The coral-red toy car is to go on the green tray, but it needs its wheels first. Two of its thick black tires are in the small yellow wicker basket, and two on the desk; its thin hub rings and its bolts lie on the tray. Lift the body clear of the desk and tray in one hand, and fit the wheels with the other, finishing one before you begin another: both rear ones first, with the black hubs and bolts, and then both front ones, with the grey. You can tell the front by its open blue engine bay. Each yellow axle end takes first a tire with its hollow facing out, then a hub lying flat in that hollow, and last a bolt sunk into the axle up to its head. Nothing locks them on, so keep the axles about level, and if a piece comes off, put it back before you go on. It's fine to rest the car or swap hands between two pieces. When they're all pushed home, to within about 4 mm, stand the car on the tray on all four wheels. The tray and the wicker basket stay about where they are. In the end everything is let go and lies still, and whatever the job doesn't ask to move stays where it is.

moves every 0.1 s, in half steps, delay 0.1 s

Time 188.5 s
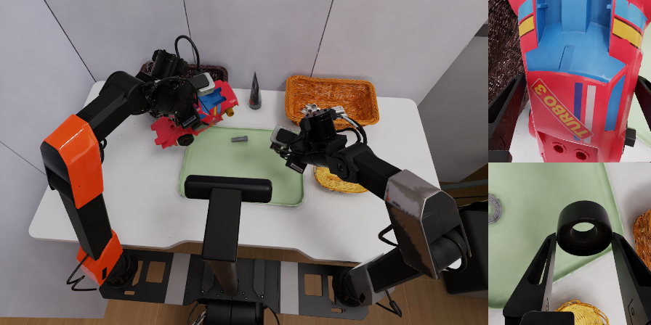C561 R526667356460570560547460579045 L471653375536579549547530417090

R448480507516514529490
R448482507516516529490
R448482505514514529490
R450482503514514531490
R452482503516514531490
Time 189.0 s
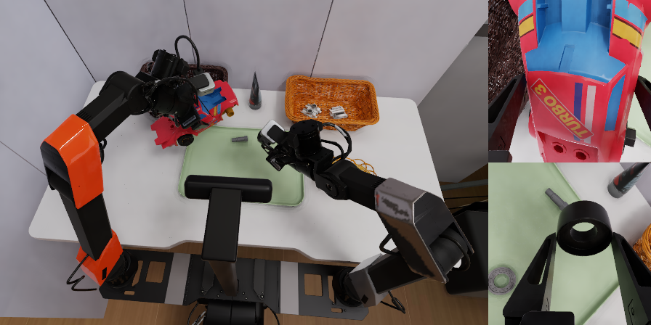C561 R515661358454550574567465565045 L471653375536579549547530417090

R452488501514512529490
R454490501512512529490
R456490503512514529490
R456492501512514531490
R456492499512512531490
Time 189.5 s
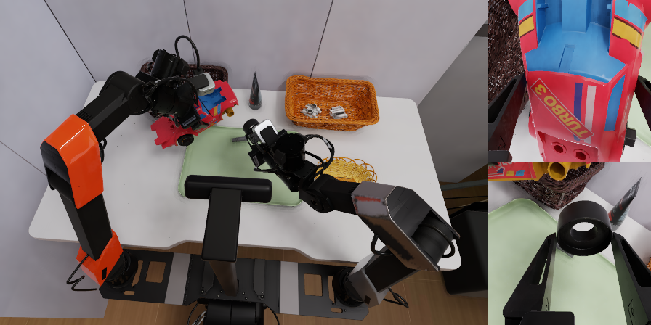C561 R505654360455525586584478550045 L471653375536579549547530417090

R456496499512512529490
R460498498512512527490
R470506498505506516490
R476510501503504510490
R480502507505504512490
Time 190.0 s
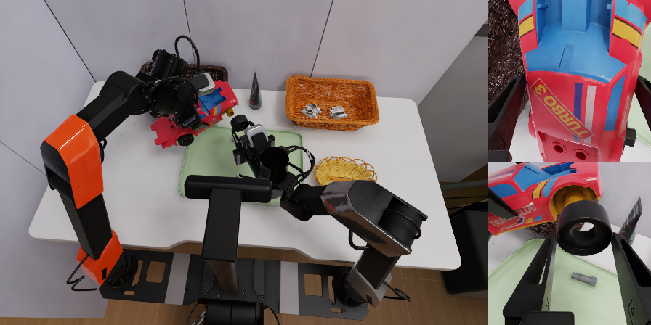C561 R498651361462506592592494539045 L471653375536579549547530417090

R478502505505504512490
R482502505503504510490
R482504505500500506490
R489506509
R491506511
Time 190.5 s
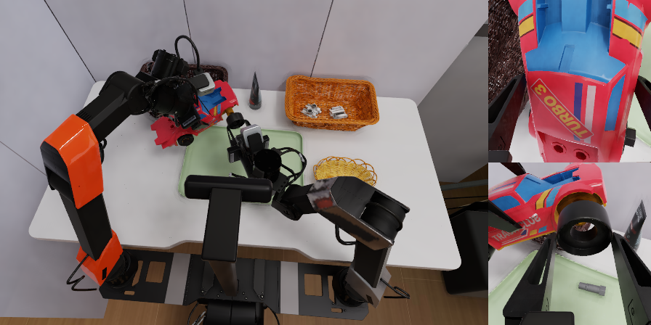C561 R495651363464502593593498536045 L471653375536579549547530417090

R491504511500500504490
R492502504
R496502502
hold
hold
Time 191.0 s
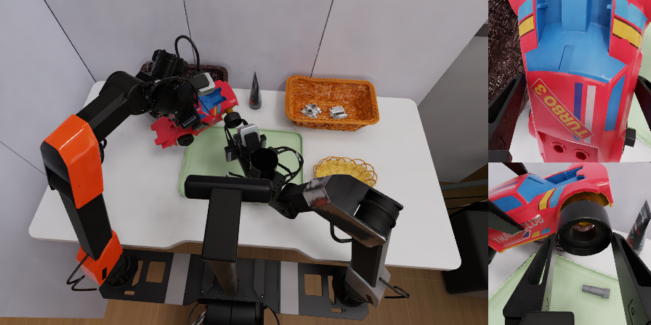C561 R493652364463502593593499537045 L471653375536579549547530417090

R500504504500502502490
R502510508
R501510510
R497508510
R495504508
R495502508
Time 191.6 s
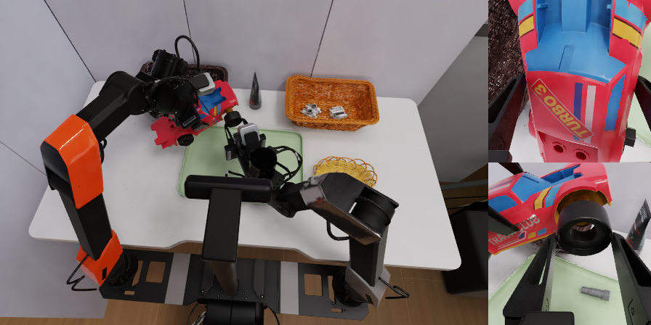C561 R493653366464501593593500536045 L471653375536579549547530417090

R498498506
R500496504
R498496502
R494498500
R496500502
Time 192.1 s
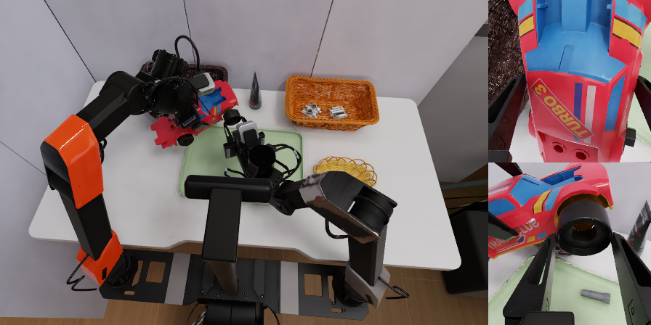C561 R493652367464501593593499536045 L471653375536579549547530417090

R498498504
R498502506
R496504506
R496504504
hold
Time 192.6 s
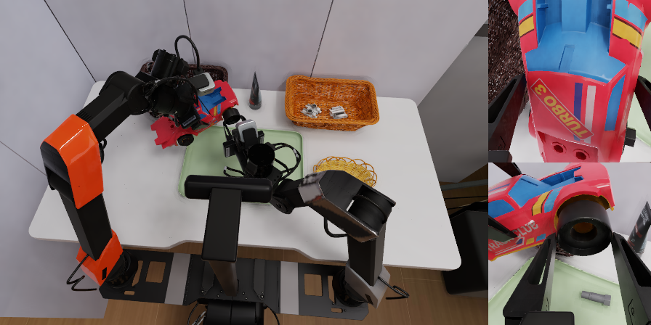C561 R492653368464501593593499536045 L471653375536580549547530417090

hold
hold
R498500506496500500490
R497498510492500499490
R497496512492500497490
R497496512492500497490
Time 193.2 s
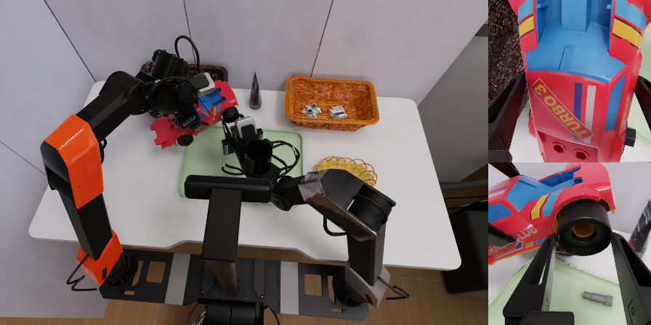C561 R491653370464505593593500536045 L471653375535580549547530417090

R498496506494500498514
R500498502498500498512
R500500500500500498508
hold
hold
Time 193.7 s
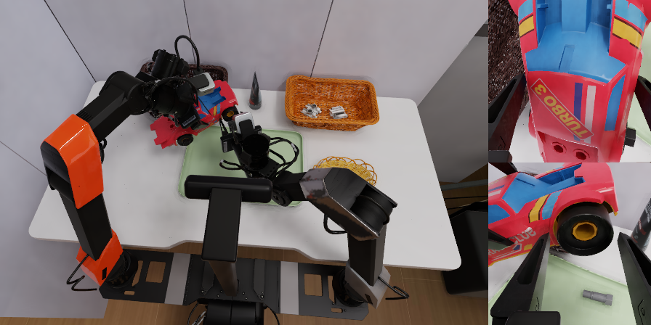C561 R491653371465508593593500536055 L471653375535580549547530417090

hold
R505498488
R507500478
R505498480
R503498484
R503498484
R501500488500500502479
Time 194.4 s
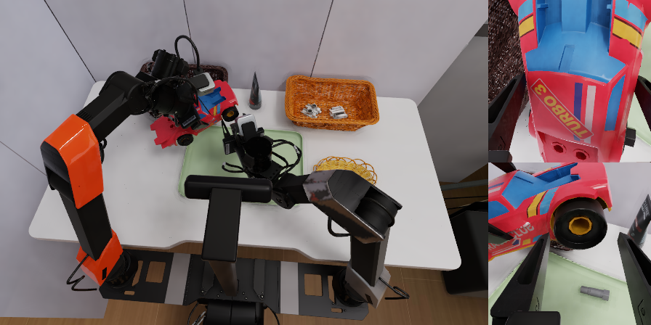C561 R493653369465508593594500535055 L471653375536580549547530417090

R500500492500500502479
R500500494500500500489
R500500494
R498500494
R498500494
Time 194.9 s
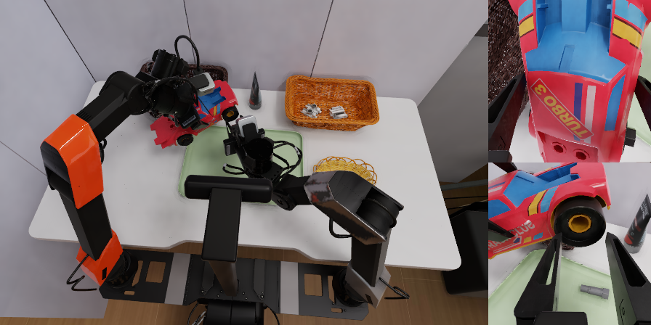C561 R493653368465508593594500535035 L471653375536580549547530417090

R496500502
R497498510
R497500512
R495498514
R493500514
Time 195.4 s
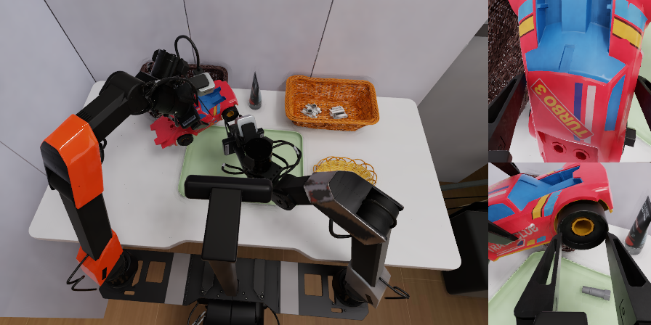C561 R492652368465508593594500535035 L471653375536580549547530417090

R495502516
R497502516
R499504512
R500504508
R500502506
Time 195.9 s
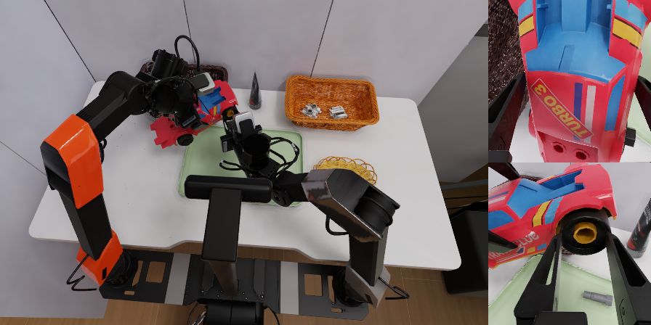C561 R491652370465508593594500535035 L471653375536580549547530417090

R500502504
R500502504
R500502504
R500502504
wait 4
R502498494
R505496486
R510500471498500500500
R514504463496502500500
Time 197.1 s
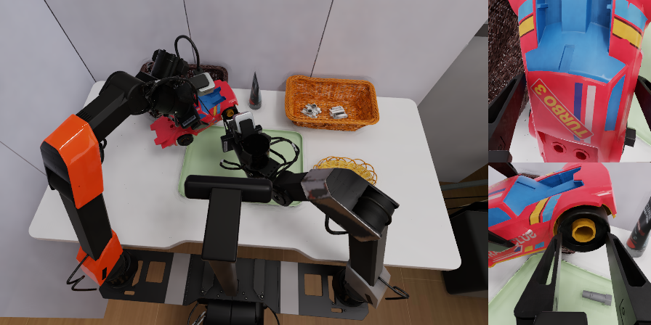C561 R492653370465509593594500535035 L471653375536580549547530417090

R518508465486506505519
R516516469476508507519
R519522477470510508510
R517524481466512508500
R519522485466514508500
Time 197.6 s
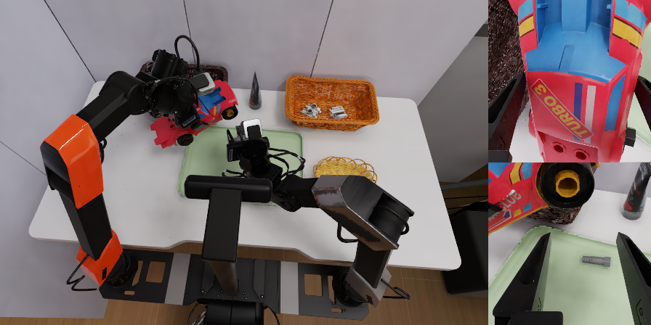C561 R496660364471526592596511527053 L471653375536580549547530417090

R517522485466512508500
R517526485466512508500
R517528485466514508500
R517528485466514506500
R517528485466516506500
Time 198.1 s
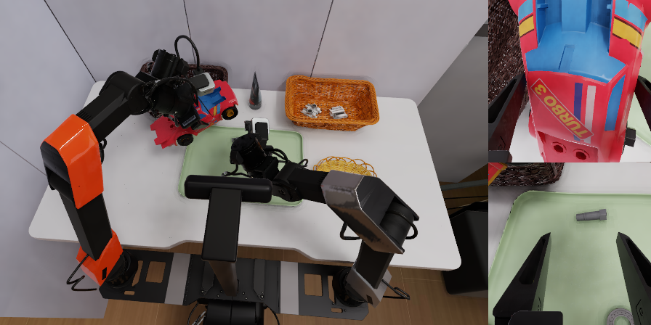C561 R501668359480555581597525507053 L471653375536580549547530417090

R519528485466516506500
R517530483464516504500
R517528483464518504500
R515528483466516506500
R515530481466516506500
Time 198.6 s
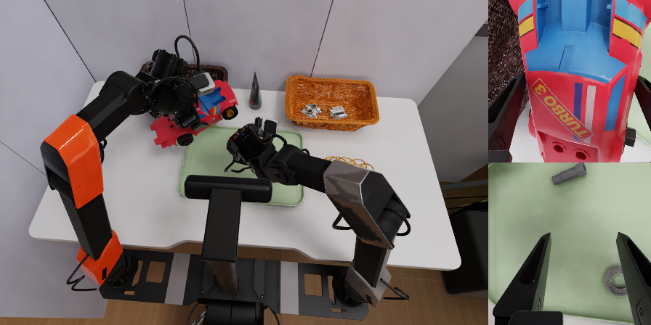C561 R506675354486577563594530484053 L471653375536580549547530417090

R515528479464518504500
R513526479464518504500
R511524479466518504500
R513524479466518502500
R511524477464518502500
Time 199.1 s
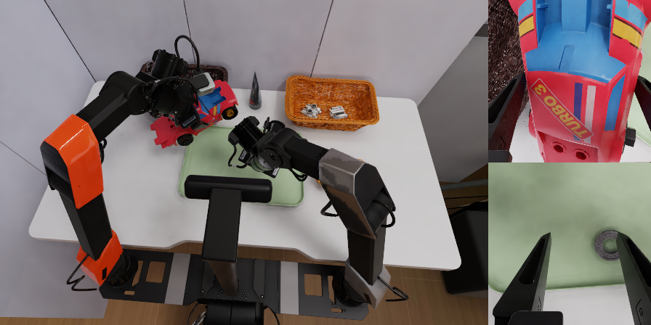C561 R509681348490592537588525460053 L471653375536580549547530417090

R509524479464520502500
R509522479466520502500
R507522480466518502500
R507520480466518500500
R505514490478512499500
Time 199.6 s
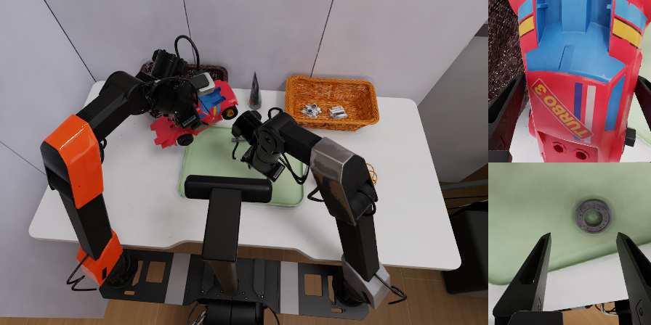C561 R511686342491599508579512439053 L471653375536580549547530417090

R504514494482508499500
R503512490482510501500
R503514490482512501500
R501510492488508501500
R502512496492504500500
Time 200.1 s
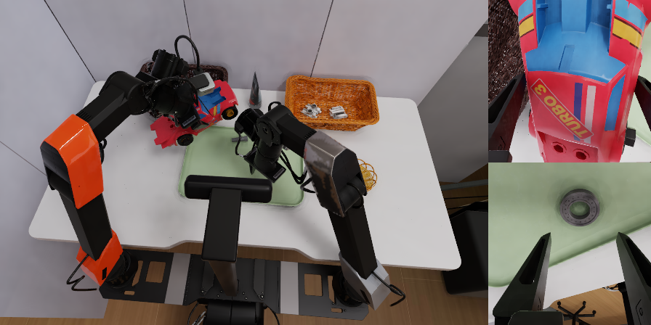C561 R512688340490599495574504433053 L471653375536580549547530417090

R500514496492504500500
R502516496492504499500
R502512498494504498500
R502506498
hold
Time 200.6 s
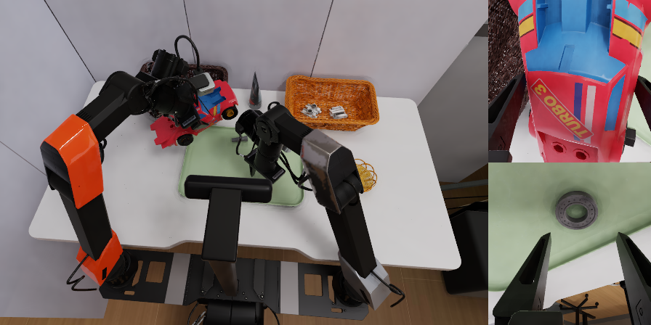C561 R512691339490599491572501431053 L471653375536580549547530417090

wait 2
R496512500
R494522500
R494520500
R496520498
R496518500
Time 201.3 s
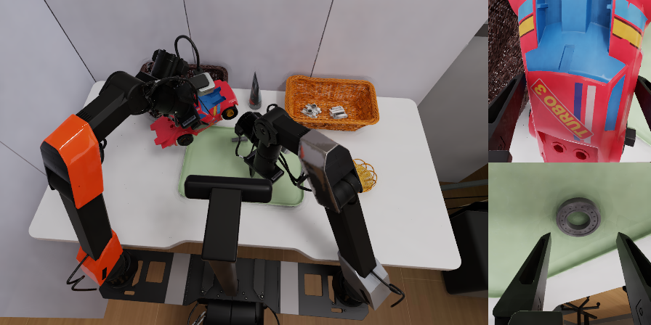C561 R511694340490599490571501430053 L471653375536580549547530417090

R496518500
R496518500
R496514500
R496514500
R496514500
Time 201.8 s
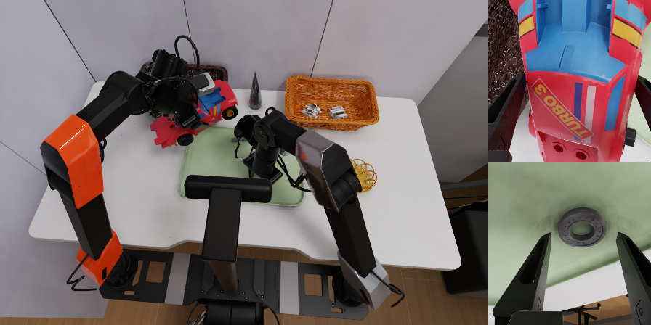C561 R511697340490599490571500430053 L471653375536580549547530417090

R496512498
R498506498
hold
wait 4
R498504500
hold
